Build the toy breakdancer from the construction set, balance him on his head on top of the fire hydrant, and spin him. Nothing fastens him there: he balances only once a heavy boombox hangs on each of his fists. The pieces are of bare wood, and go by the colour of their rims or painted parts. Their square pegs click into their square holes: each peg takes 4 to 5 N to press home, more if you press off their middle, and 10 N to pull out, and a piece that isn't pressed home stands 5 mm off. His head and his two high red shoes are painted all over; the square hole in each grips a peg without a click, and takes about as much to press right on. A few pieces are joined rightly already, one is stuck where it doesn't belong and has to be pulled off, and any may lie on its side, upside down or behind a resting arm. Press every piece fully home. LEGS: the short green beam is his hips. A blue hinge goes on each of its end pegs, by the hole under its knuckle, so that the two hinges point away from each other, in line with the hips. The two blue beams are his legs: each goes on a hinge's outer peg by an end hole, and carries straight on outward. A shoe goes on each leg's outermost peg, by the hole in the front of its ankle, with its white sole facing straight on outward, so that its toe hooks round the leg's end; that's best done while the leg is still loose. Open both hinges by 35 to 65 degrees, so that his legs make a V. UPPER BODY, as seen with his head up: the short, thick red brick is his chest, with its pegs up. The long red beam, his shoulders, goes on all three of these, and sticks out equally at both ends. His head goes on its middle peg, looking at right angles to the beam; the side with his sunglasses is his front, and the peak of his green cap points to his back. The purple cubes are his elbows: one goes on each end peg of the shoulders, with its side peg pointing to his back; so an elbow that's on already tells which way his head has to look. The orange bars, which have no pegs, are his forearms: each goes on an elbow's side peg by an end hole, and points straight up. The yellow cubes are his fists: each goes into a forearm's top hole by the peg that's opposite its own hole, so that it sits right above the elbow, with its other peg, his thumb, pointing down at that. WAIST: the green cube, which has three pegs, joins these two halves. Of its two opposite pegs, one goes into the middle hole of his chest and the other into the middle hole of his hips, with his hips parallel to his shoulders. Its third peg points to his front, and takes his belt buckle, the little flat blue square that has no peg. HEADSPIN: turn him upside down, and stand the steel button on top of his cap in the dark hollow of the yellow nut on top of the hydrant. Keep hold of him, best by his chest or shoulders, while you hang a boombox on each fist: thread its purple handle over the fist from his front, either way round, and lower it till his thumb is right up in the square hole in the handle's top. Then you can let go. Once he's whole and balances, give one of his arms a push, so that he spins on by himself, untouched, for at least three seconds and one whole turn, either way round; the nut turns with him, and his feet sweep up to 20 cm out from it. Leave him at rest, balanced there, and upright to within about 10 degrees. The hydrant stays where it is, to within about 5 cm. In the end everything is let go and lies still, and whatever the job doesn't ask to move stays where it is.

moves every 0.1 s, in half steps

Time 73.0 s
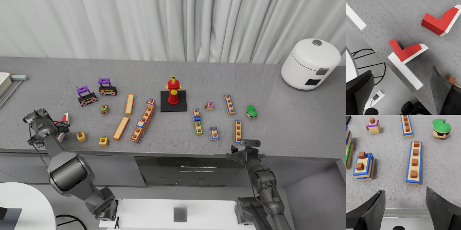C556 R577701345498561580600506498058 L373692350469594515570512571083

R512462544494508500500 L479476507516460534500
R513462546493508498500 L477472508519462534500
R515464547493508498500 L479476512522466534500
R516464546494508497500 L480480517522468534500
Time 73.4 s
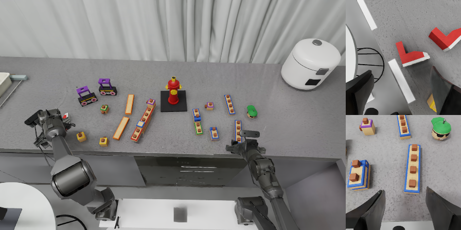C556 R578701351501567575600506494058 L374690351456589514549511587083

R518468547496508499500 L485488522525474534500
R518470547496510499500 L488492525526478533500
R519472548494510497500 L494504528526482530500
R519472548493510498500 L498512532526486527500
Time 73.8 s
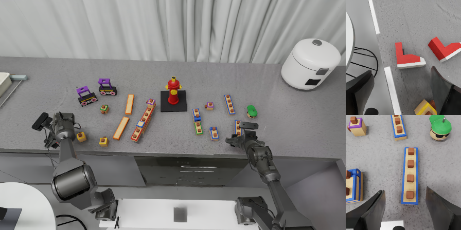C556 R579703358504573569599505489058 L376693352446583516531502595083

R518470544496508499500 L501514533524494524500
R518472539499506499500 L502510531521500522500
R516472531500506497500 L499502528517504520500
R514470526 L500500525514506520500
